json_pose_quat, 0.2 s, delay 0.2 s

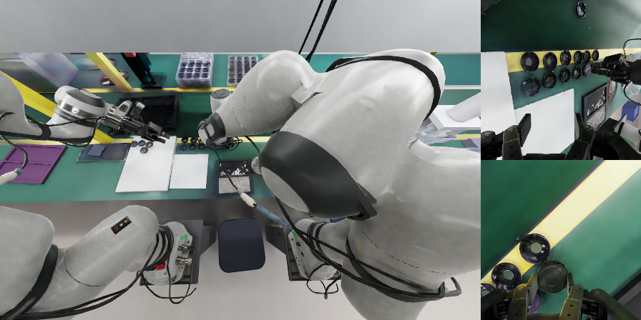R 482 67 27, -1 0 -100, -68 -73 0, 43. L 460 376 125, -9 -71 -70, -4 -70 71, 62. Camera 72 5 718, 41 -2 -91, -2 -100 1
{"right": {"position": [0.482, 0.067, 0.027], "rotation": [0.000, -0.930, 0.367, 0.003], "gripper": 0.043}, "left": {"position": [0.460, 0.376, 0.125], "rotation": [0.385, 0.922, -0.034, -0.034], "gripper": 0.062}}

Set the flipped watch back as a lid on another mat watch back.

{"right": {"position": [0.483, 0.067, 0.023], "rotation": [-0.003, -0.929, 0.371, 0.001], "gripper": 0.025}}
